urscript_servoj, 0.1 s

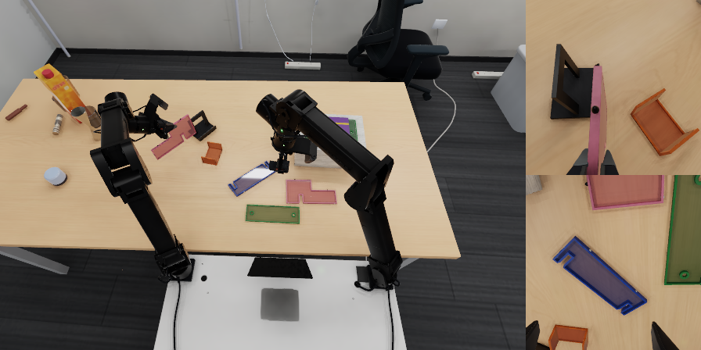R joints 49 124 134 -90 2 143, 303 13 181, 9 11 -99, -99 10 -8, 67. L joints 28 114 99 -54 51 58, 453 382 151, 52 -60 -61, -69 -71 11, 6. Camera -189 31 905, 51 3 -86, 4 -100 -2
servoj([0.8518, 2.1638, 2.3380, -1.5659, 0.0361, 2.4884]) # right
rq_move(62) # right
servoj([0.4813, 1.9899, 1.7210, -0.9407, 0.8962, 1.0203]) # left
rq_move(237) # left

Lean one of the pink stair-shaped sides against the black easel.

rq_move(59) # right
servoj([0.4366, 2.1151, 1.8758, -0.9772, 0.9048, 0.8840]) # left
rq_move(255) # left
